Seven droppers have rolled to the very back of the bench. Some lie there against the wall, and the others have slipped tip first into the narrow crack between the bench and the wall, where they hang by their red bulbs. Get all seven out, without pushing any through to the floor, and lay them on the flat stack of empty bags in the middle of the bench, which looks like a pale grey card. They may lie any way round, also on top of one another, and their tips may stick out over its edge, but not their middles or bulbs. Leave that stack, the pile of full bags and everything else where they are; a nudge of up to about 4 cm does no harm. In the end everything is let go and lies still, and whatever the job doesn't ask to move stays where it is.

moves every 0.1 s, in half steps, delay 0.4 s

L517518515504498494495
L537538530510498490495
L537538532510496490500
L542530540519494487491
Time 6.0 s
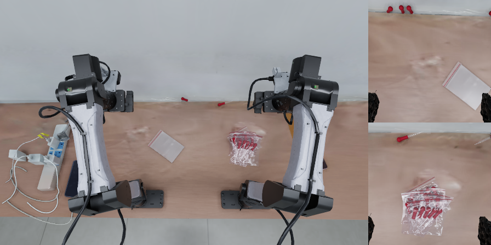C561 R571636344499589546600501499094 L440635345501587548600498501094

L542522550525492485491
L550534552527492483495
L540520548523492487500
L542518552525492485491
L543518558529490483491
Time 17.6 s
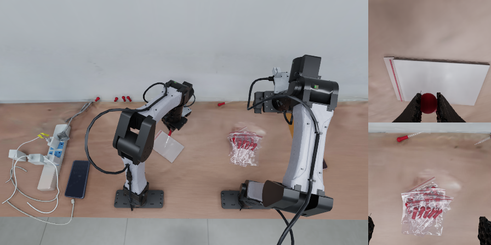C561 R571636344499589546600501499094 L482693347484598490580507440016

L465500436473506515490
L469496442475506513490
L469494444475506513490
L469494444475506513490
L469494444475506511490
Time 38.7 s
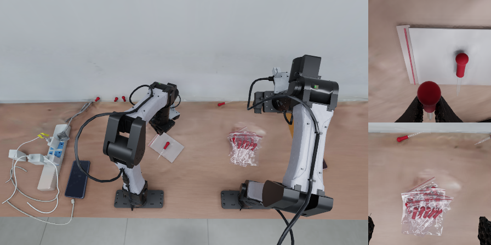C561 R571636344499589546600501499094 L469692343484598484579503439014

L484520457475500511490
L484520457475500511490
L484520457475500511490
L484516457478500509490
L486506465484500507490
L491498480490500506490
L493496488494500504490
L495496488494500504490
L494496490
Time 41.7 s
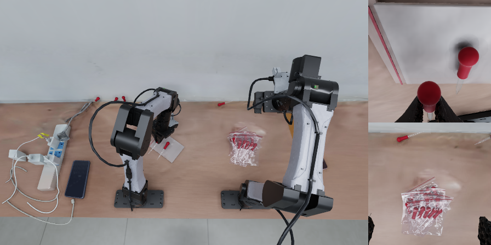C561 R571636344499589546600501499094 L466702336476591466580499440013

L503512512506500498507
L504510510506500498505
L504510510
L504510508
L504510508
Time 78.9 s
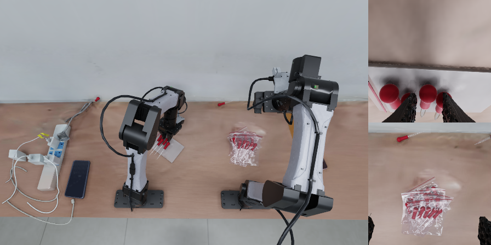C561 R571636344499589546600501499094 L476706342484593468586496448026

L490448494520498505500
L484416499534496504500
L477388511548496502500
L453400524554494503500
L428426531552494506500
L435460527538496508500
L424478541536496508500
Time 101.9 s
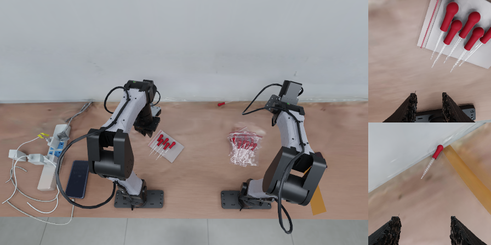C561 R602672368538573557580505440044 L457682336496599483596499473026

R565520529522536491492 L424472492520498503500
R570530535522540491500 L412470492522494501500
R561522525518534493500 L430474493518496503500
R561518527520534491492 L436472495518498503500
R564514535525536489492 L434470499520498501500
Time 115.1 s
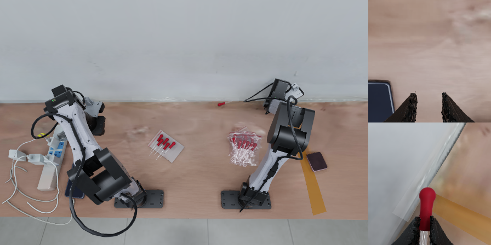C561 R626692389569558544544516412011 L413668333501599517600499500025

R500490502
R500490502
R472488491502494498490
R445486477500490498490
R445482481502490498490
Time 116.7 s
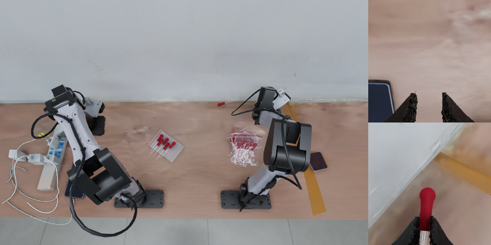C561 R603689378560559554559514420011 L413668333501599517600499500025

R442494465496496496490
R446494465498498496490
R442498461496498496490
R426500453494496496490
R444498461
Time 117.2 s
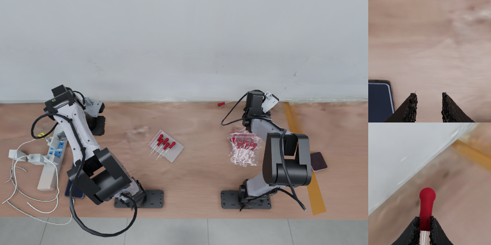C561 R588685373555558560568512427011 L413668333501598517600499500025

R450500460496500496490
R448504456494500496490
R430504449494496494490
R448502460496498494490
R454504458496500494490
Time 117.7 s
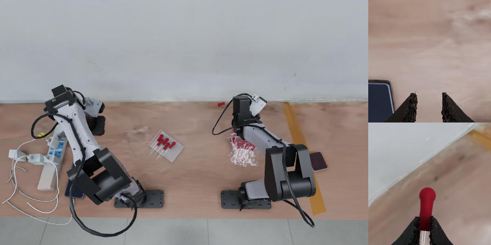C561 R575683368550558564574511433011 L413668333501598517600499500025

R452506454494500494490
R434504449494496494490
R452502458496500494490
R458500460498502492490
R454496460498502492490
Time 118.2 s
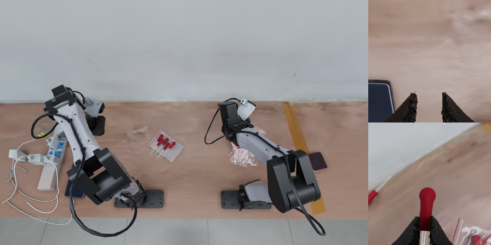C561 R561683363545559567579509439011 L413668333501598517600499500025

R436494457500496492490
R451490470500500494490
R453488472502502494490
R447492472500502492490
R432496465500496490490
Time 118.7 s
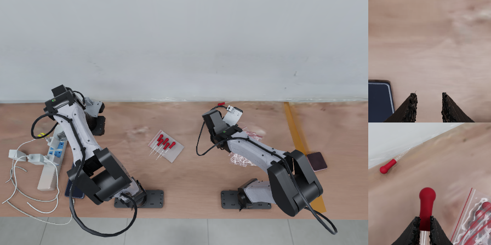C561 R547685355540561568584505447011 L413668333501598517600499500025

R451496472500500490490
R455496470500500490490
R451494470500500490490
R434496465501494488490
R451496472503498488490
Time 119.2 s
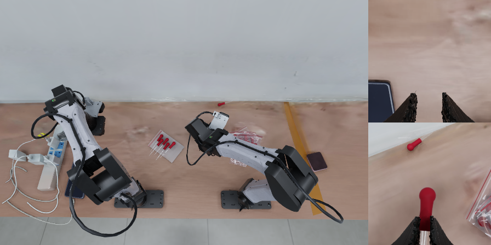C561 R533685349533562571589505454011 L413668333501598517600499500025

R455496472503498488490
R451496470503498488490
R436496465503494488490
R451494472505496488490
R455498472505496486490
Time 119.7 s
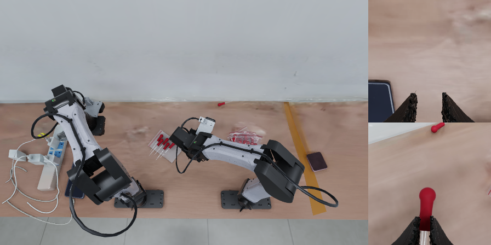C561 R520686343529564571591504460011 L413668333501598517600499500025

R451500470505496486490
R436502465503492486490
R457500474505496486490
R463510476505500486490
R467516476505502486490
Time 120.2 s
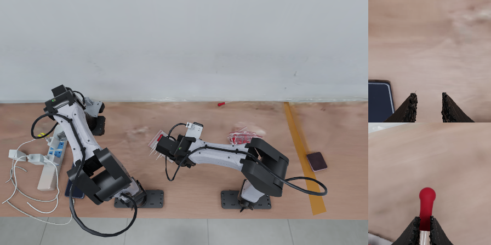C561 R507686337524565572594503466011 L413668333501598517600499500025

R461522474505500486490
R471516479507500486490
R481512483507502488490
R485512487507502488490
R487512487507502488490
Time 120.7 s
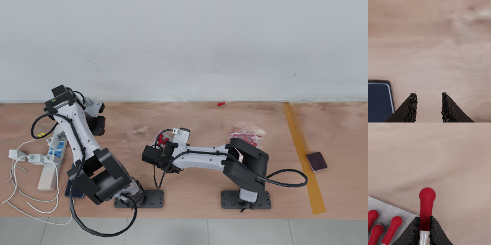C561 R494689332522566572595502470011 L413668333501598517600499500025

R491512488507502486490
R493510488507502486490
R498506492507500486490
R504502494507500486490
R508500496507500486490
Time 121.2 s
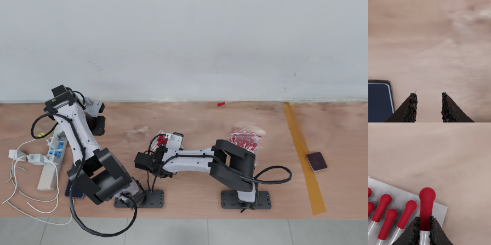C561 R488692329521566572595502470011 L413668333501598517600499500025

R508500496507500486490
R508500496507500486490
R508498496507500486490
R508500496507500486490
R508498496507500486490
R506496498507500488490
R506496498507500488490
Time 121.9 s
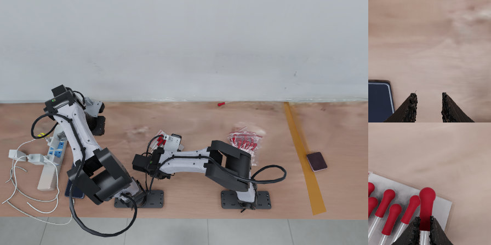C561 R487694328522566572595502470011 L413668333501598517600499500025

R506496498506500490490
R506496498505500488490
R506496500505500488490
R506496500505500488490
R508498498505498488490
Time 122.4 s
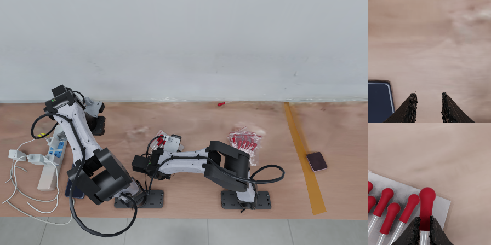C561 R487694328523565572595501469011 L413668333501598517600499500025

R508500498505498488490
R508500498505500488490
R508500498507500488490
R508500498505498488490
R508498500505498488490
R508498500505498488490
R508498498505498488490
R508498498505498488490
R508498498505498488490
R508498498505498488490
R506510496498498490490
R504524494490500492490
R500538492482500495490
R498548490476502497490
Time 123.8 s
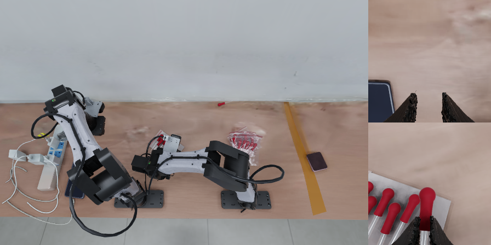C561 R487694328523565572595501469011 L413668333501598517600499500025

R498554492476500499490
R496556494482500501490
R496542498488500503490
R500532500490502502490
R506526500490502500514
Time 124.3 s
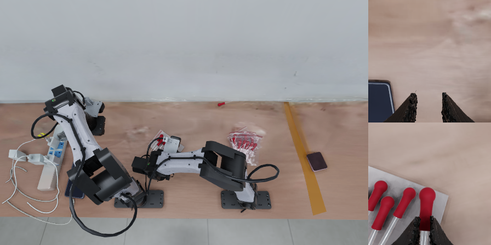C561 R487698327525567570595496469011 L413668333501598517600499500025

R508524498492500498510
R508522500492500500507
R508522500492500500500
R508522500492502498500
R508520498492502498500
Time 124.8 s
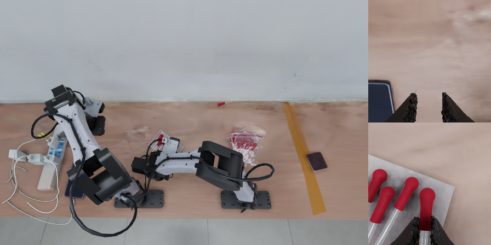C561 R486701326524570567595496470017 L413668333501598517600499500025

R508520500492502498500
R508488498492502498500
R506456498492502498500
R523422517494508496500
R538392534498514498500
R564410553502520496500
R579436562506522492500
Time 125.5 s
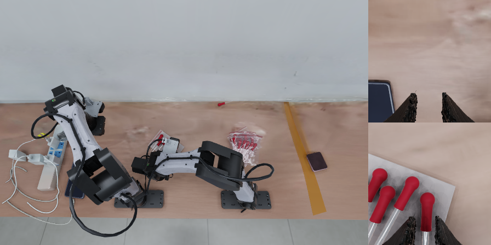C561 R486701326524570567595496470020 L413668333501598517600499500025

R585466564509522488500
R564480545507514488500
R566482545507514488500
R570484549509514488500
R581484562511518488500
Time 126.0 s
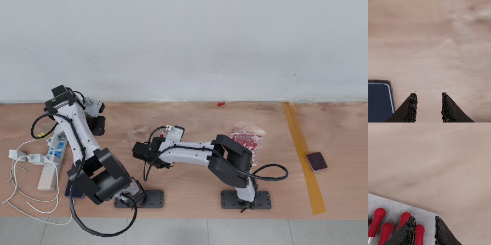C561 R492689334531569565592496460020 L413668333501598517600499500025

R566484549508514490500
R558482551512512495500
R558482555514514495500
R567484565514516495500
R558484555512514497500
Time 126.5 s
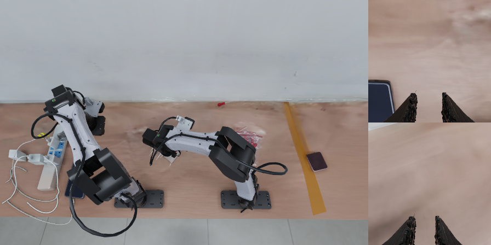C561 R504688344544565563585492449020 L413668333501598517600499500025

R556488555512514495505
R556490555514514495505
R565492565514518493500
R556494555512514493500
R556498555510514490500
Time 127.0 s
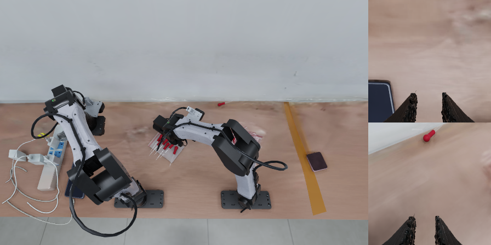C561 R515687354553560560579492439021 L413668333501598517600499500025

R553500559512514491500
R561502569512518491500
R549500558512514493500
R545496564512514495500
R545496568514514495500
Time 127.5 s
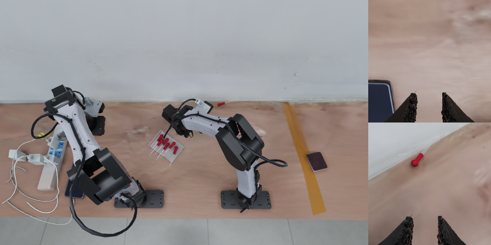C561 R525685363561554558572494431025 L413668333501598517600499500025

R552500581516516493500
R552514583514516493500
R539520576512510495500
R523522567510506496500
R513514555510502496500
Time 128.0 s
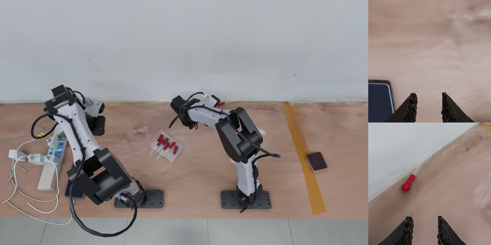C561 R535687374569549553564494423025 L413668333501598517600499500025

R508512548508502498500
R508512542508502498500
R506512538508502498500
R508512534506502498500
R508510532506502498500
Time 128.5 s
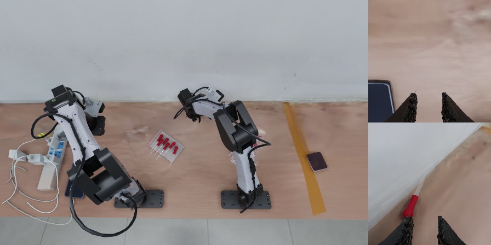C561 R542692384573546550559495419025 L413668333501598517600499500025

R509508530506502500500
R509508530506502500500
R509510530506502500500
R509508526506502500500
R509506520
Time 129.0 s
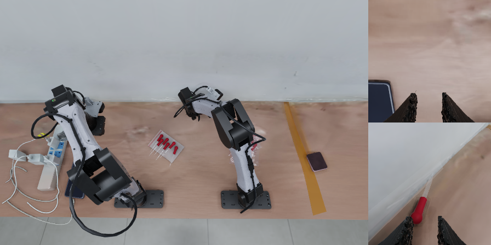C561 R542695388574545550559494419025 L413668333501598517600499500025

R507500518
R507500516
R507500516
R507500514
R507500514
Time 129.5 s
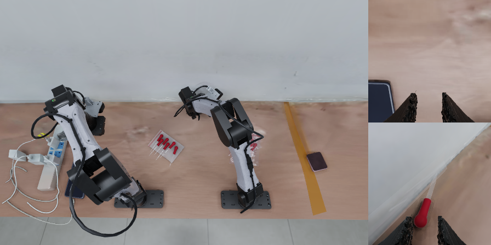C561 R542697390574545550559494419025 L413668333501598517600499500025

R507500514
R507500514
R507500514
R507500514
R506500510
R502498506
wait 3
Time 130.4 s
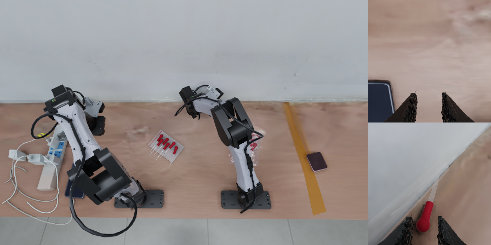C561 R543697391574545551558496419025 L413668333501598517600499500025

hold
R506504504
R510508508
R514512509
R516516509
R514516507
R514520505
R512518501
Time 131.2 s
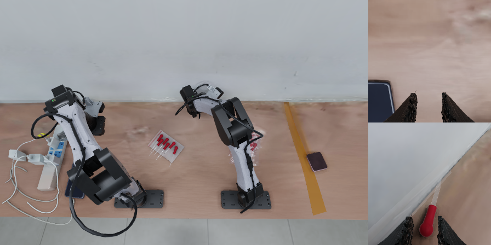C561 R543697393574544551558497419025 L413668333501598517600499500025

R510518496
R506518492
R504518490
R505518488494498498500
R505518488494498498500
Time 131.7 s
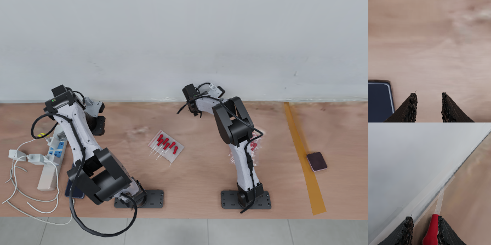C561 R545698396574543552558498418025 L413668333501598517600499500025

R505518488494500500500
R507518486494500500500
R507518486494500500500
R505518486494500500500
R505518486
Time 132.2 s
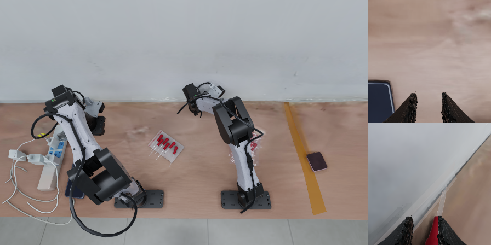C561 R545697396574543552558499419025 L413668333501598517600499500025

R507518486
R507518486
R507518486494500500500
R507518486494500500500
R505518486494500500500
R505516488
R502510492
R502510494
R502510494
R502510494
R502510494
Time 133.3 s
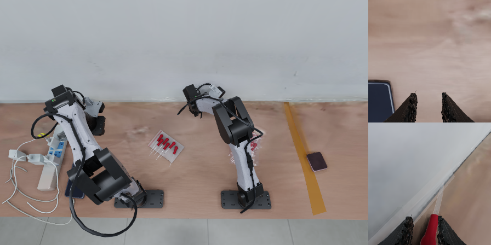C561 R546699395574543552558497419025 L413668333501598517600499500025

R502510494
R500508494
R500506498
R498504498
hold
R500510500
R500516500
R502520502
R500520502498500504500
R500520504
R500520504500500506500
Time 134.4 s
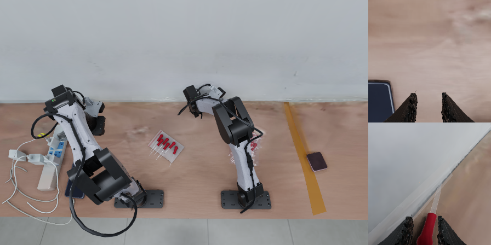C561 R546700395574543551558496419025 L413668333501598517600499500025

R498520506500498508500
R496520506500498508500
R496522504500498508500
R496526504498498508500
R496528504498498508500
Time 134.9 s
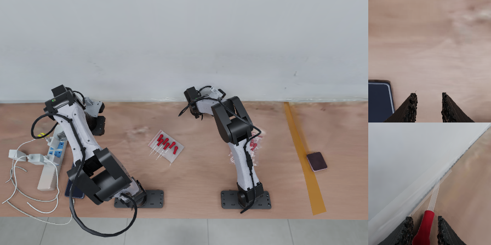C561 R547703394575543550557495418025 L413668333501598517600499500025

R496526504498498508500
R496518504500498506500
R494512504500498506500
R494508504500498506500
R494508502
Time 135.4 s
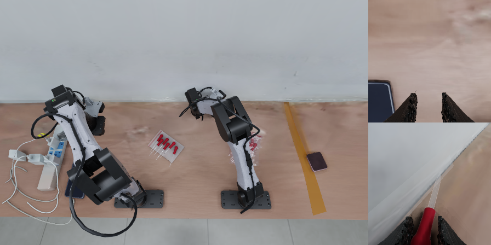C561 R548706395574545550557496418025 L413668333501598517600499500025

R494510502
R494508502
R494508502
R494508502
R494508502
R494510502
R494508502
R494508502
R496508502
R496508502
R494508502
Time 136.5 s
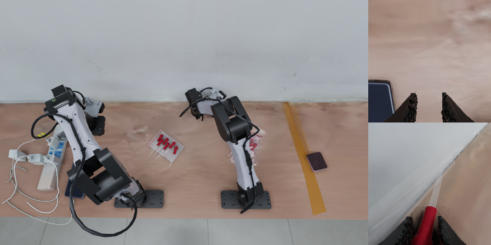C561 R548707395574545550557497418025 L413668333501598517600499500025

R494508500
R496508500
R494508500
R496508500
R496508500
R496508500
R496508500
R496508500
R496508500
R496508500
R490512498
R486516495
R486516495
R486516495
R488516497
R488514497
R488514497
R488514497
R490514498
R490514498
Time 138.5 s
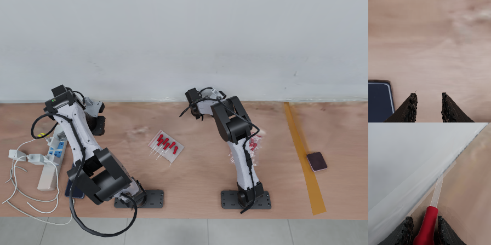C561 R548707395574545550557498418025 L413668333501598517600499500025

R492514500
R492514500
R492514500
R492512498
R490510496
R492510496496498502483
R492510496496498502483
R492510494494498500492
R492510496494498500492
R492510498494496500492
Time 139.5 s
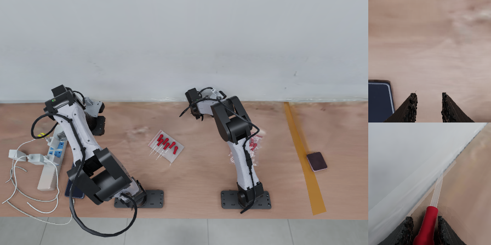C561 R548707395574545550557499418021 L413668333501598517600499500025

R496486494496496498490
R500464492496496496490
R501430478498496494490
R502394464498496494490
R496364460502496496494
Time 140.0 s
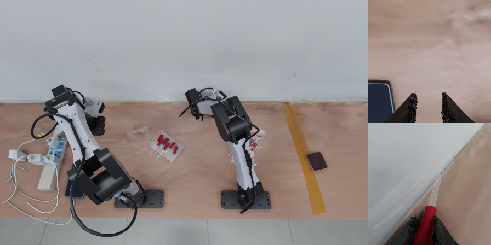C561 R548707395574545550556500417017 L413668333501598517600499500025

R492338458506498496495
R494372466506498494494
R497416472504500494490
R501448484504500492490
R501456488504500492490
